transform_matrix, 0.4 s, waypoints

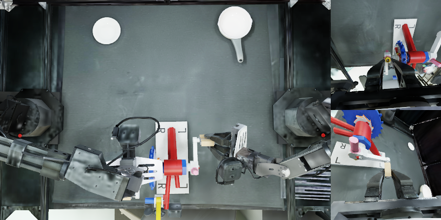R -70 -122 142, 27 77 -58, 90 1 43, 16. L -143 84 177, 0 -2 -100, 5 -100 2, 18. Camera -21 -3 832, 6 1 -100, 0 -100 -1
right matrix: -0.334 0.903 0.271 -0.070 0.641 0.008 0.767 -0.122 0.690 0.430 -0.582 0.142; gripper: 0.016
left matrix: 0.999 0.052 0.001 -0.143 0.052 -0.999 -0.016 0.084 0.000 0.016 -1.000 0.177; gripper: 0.018

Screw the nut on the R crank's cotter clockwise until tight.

right matrix: -0.335 0.903 0.271 -0.070 0.641 0.007 0.767 -0.122 0.691 0.430 -0.581 0.142; gripper: 0.015
left matrix: 0.693 -0.721 -0.001 -0.144 -0.721 -0.693 -0.005 0.083 0.003 0.004 -1.000 0.177; gripper: 0.000
